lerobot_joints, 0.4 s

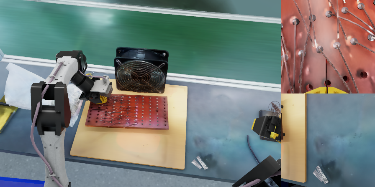R joints -49 99 96 -90 -40 -42, 279 -385 226, 47 46 -76, 0 -86 -52, 94. L joints 6 133 109 -77 36 109, 420 179 64, -8 -59 -80, -99 15 -1, 0. Camera -116 -44 968, 54 7 -84, 13 -99 0
{"right_j1.pos": -49.1, "right_j2.pos": 99.4, "right_j3.pos": 96.0, "right_j4.pos": -89.8, "right_j5.pos": -40.4, "right_j6.pos": -41.8, "right_grip.pos": 100, "left_j1.pos": 5.9, "left_j2.pos": 132.9, "left_j3.pos": 109.4, "left_j4.pos": -77.1, "left_j5.pos": 35.7, "left_j6.pos": 108.7, "left_grip.pos": 0}

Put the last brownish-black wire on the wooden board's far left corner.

{"right_j1.pos": -49.1, "right_j2.pos": 99.4, "right_j3.pos": 96.0, "right_j4.pos": -89.8, "right_j5.pos": -40.4, "right_j6.pos": -41.8, "right_grip.pos": 100, "left_j1.pos": 7.7, "left_j2.pos": 125.4, "left_j3.pos": 109.1, "left_j4.pos": -77.6, "left_j5.pos": 32.7, "left_j6.pos": 108.6, "left_grip.pos": 0}
